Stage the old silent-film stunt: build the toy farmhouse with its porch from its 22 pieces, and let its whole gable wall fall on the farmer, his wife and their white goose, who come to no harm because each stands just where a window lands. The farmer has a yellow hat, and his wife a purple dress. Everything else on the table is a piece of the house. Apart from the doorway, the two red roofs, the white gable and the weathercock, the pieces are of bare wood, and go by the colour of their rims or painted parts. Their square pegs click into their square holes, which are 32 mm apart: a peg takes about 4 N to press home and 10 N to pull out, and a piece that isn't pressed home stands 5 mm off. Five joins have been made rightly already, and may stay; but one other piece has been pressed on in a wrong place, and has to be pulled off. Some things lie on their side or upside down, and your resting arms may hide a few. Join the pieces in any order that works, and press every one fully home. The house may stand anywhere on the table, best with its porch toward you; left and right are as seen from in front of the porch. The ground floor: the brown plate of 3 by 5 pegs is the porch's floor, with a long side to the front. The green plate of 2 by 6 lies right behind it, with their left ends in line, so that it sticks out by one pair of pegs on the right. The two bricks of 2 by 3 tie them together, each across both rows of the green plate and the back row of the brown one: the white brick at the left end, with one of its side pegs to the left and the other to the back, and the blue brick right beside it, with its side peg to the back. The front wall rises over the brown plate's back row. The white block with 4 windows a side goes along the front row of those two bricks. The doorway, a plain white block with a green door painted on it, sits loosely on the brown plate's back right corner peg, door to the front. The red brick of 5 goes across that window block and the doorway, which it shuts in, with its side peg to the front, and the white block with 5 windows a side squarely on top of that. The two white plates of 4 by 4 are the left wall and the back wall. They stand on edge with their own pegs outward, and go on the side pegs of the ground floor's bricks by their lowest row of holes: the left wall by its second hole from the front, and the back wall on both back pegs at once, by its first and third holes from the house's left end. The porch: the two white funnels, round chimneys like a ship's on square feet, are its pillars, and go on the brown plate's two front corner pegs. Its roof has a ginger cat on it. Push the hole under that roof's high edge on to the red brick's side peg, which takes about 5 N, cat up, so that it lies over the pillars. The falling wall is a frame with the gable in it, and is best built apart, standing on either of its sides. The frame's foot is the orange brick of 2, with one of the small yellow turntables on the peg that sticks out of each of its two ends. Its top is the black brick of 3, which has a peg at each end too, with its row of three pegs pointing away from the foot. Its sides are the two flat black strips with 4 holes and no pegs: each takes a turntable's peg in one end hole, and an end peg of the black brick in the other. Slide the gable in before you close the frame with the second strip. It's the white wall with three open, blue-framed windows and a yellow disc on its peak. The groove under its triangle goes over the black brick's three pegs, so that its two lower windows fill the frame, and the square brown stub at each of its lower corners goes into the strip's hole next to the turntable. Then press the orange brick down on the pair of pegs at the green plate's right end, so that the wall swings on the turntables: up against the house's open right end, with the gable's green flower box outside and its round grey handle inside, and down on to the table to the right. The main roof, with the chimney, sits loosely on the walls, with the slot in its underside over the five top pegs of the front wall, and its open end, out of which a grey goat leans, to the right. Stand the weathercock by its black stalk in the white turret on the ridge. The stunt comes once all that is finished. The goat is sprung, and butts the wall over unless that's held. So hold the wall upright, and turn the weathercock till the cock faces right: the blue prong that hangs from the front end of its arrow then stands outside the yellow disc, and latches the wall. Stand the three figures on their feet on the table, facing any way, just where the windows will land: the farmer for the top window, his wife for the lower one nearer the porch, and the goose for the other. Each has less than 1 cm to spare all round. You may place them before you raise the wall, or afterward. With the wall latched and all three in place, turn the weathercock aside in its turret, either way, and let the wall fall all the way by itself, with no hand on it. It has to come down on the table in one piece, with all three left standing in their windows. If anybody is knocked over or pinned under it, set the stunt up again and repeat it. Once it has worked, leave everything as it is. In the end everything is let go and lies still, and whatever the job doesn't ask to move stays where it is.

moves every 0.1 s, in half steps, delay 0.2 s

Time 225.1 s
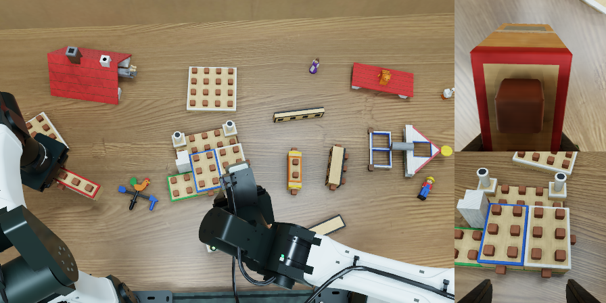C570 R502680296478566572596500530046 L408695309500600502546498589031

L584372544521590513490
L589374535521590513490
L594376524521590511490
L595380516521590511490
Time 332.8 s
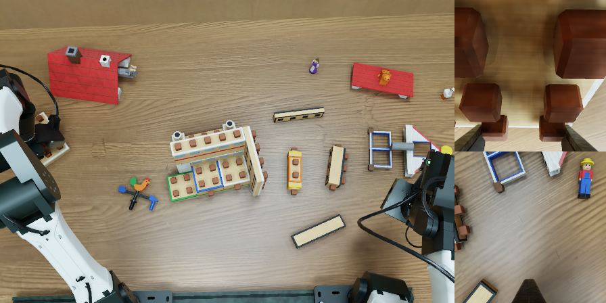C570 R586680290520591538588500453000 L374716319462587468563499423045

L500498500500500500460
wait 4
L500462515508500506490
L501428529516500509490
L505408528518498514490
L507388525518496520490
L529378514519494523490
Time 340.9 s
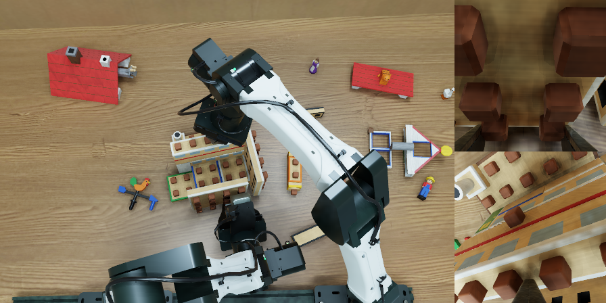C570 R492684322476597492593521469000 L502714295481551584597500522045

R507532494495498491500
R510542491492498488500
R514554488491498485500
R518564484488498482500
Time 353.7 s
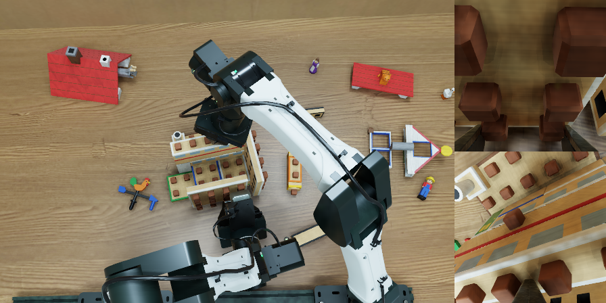C570 R492684322475597493593521470000 L503714297482551584597499522045

R529600471477498471500 L504498502
R529600471477498471500
R529600471477498471500 L502500501
R529600471477498471500
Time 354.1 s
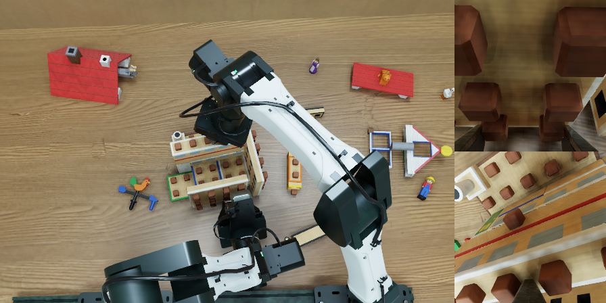C570 R492684322475597493593521470000 L503714297481551584597499522045

R529600471477498471500
R529600471477498471500
R529600471477498471500
R529600471477498471500
R529600471477498471500
R529600471477498471500
R529600471477498471500
R529600471477498471500
R529600471477498471500 L499500502
R529600471477498471500 L498498504
R529600471477498471500 L496498505
R529600471477498471500 L495498507
R529600471477498471500 L497500507
R529600471477498471500 L497502507
R529600471477498471500 L498502506
R529600471477498471500
R529600471477498471500
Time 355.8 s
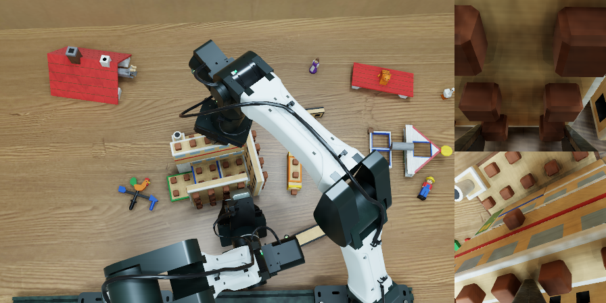C570 R492684322475597493593521470000 L502714298481551584597499523045

R529600471477498471500
R529600471477498471500
R529600471477498471500
R529600471477498471500
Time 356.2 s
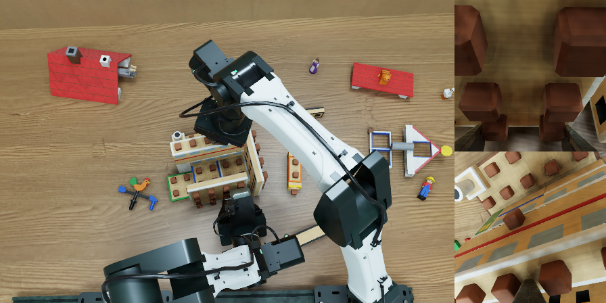C570 R492684322475597493593521470000 L502714298481551584597499523045

R529600471477498471500
R529600471477498471500 L494494510506498502490
R529600471477498471500 L488484523509494504490
R529600471477498471500 L481478529514492504490
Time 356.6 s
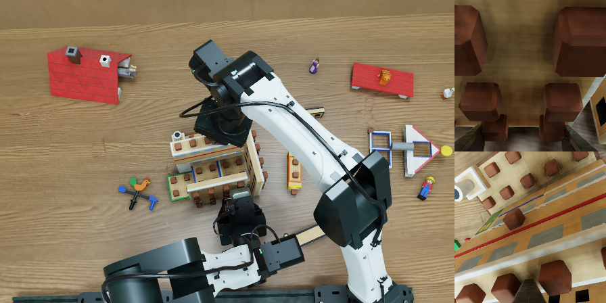C570 R492684322475597493593521470000 L502714298481551584597499523045

R529600471477498471500 L477472534517490505490
R529600471477498471500 L473466539521486507490
R529600471477498471500 L470458541525484508490
R529600471477498471500 L471458538525484508490
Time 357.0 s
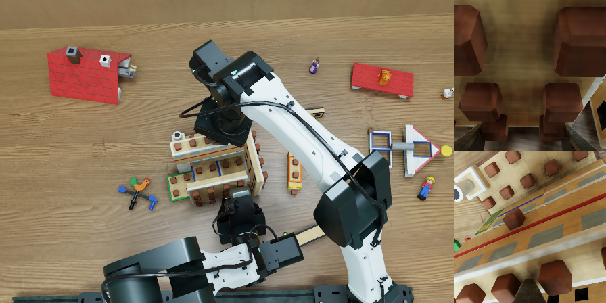C570 R492684322475597493593521470000 L502714299481550584597499522045

R529600471477498471500 L472458536525486508490
R529600471477498471500 L472458536526486506490
R529600471477498471500 L472458536525486508490
R529600471477498471500 L470460535523486507490
R529600471477498471500 L470458535525486508490
R529600471477498471500 L470460535525486508490
R529600471477498471500 L470460535525486508490
R529600471477498471500 L478468528519488506490
R529600471477498471500 L482474523516490504490
R529600471477498471500 L485478520514492504490
R529600471477498471500 L487482516510494502490
R529600471477498471500 L490486513507494503490
R529600471477498471500 L492490510506496502490
R529600471477498471500 L495494507504498502490
R529600471477498471500 L498498504502498501490
R529600471477498471500 L497498503502498501516
R529600471477498471500 L497498503502498501516
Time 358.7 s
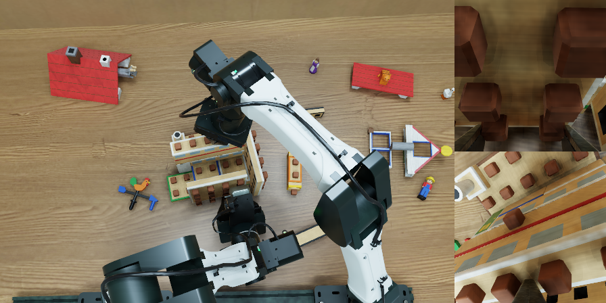C570 R492684322475597493593521470000 L502714299481551584597500522045

R529600471477496471500 L497498503502498501514
R529600471477498471500
R529600471477498471500 L502506496
R529600471477496471500 L502508496
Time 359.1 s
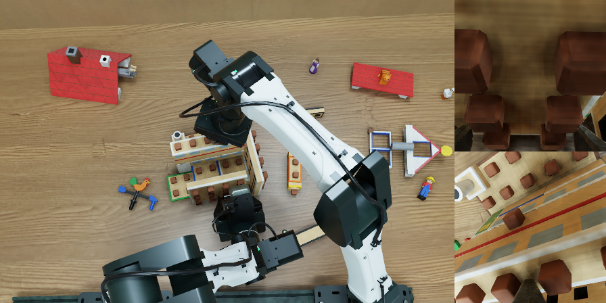C570 R492684322475597493593521470000 L502713300480548585597499523060

R529600471477498471500 L502508496
R529600471477498471500 L502508496
R529600471477498471500 L502508496
R529600471477498471500 L502508496
R529600471477498471500 L502508496
R529600471477498471500 L503506497
R529600471477498471500 L503506499
R529600471477498471500 L503504499
R529600471477498471500 L501504498
R529600471477498471500 L501504498
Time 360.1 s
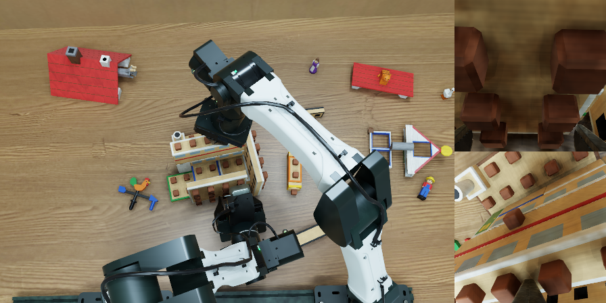C570 R492684322475597493593521470000 L502713300480549585597499523060

R529600471477498471500 L498504499
R529600471477496471500 L498504499
R529600471477498471500 L498504499
R529600471477498471500 L498504499
R529600471477498471500 L498504499
R529600471477498471500 L498504499
R529600471477498471500
R529600471477498471500
R521562485486500481500 L518480492501502492500
R512526498492502492500 L538456488503502482500
R507510503496502498500 L541450474504502480500
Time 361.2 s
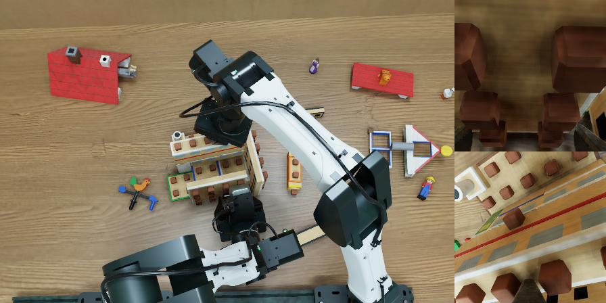C570 R492684322475597493593521470000 L502713300480550585597499523060

R504498506499502502500 L538450462504502480500
R500474504502502505500 L528458453502502484500
R500448506506502511500 L524462454502500484500
R498424510510498513500 L524466464503500482500
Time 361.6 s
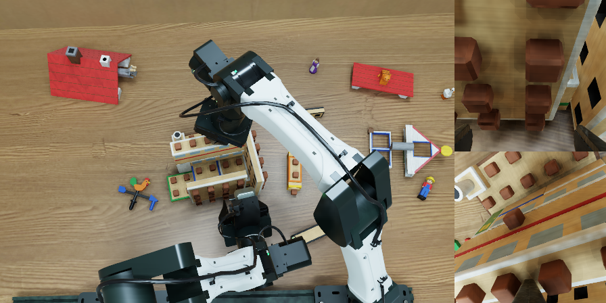C570 R492684322475597493593521470000 L505709296481550584597499523060

R496400516516496518500 L523470475504500480500
R508396534524498514500 L515488485503500488500
R527406539526498511500 L509504489500500496500
R555428551527498507500 L493512495498500504500
